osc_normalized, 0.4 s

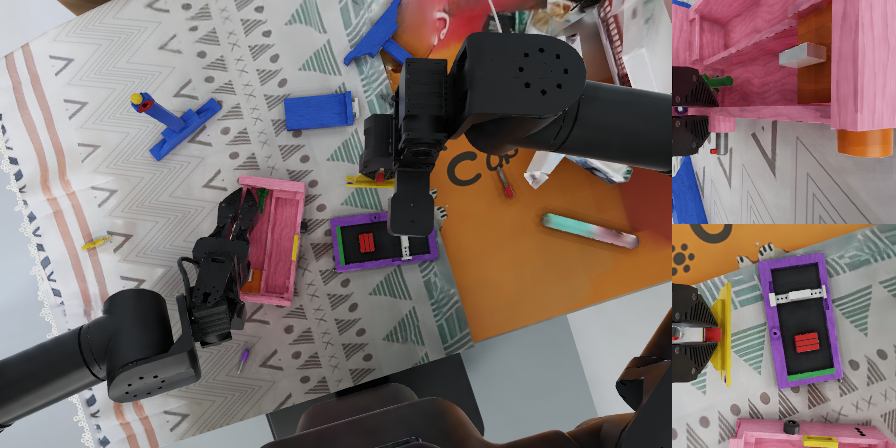R 325 -154 107, -11 5 -99, 34 94 1, 14. L 356 79 39, 65 -30 -70, 42 91 0, 7. Camera 271 -55 808, -1 -1 -100, -31 -95 1

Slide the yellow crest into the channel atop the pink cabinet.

[0.039, 0.191, -0.054, 0.081, 0.408, -0.097, 1.00, 0.000, 0.000, 0.000, 0.000, 0.000, 0.000, 1.00]
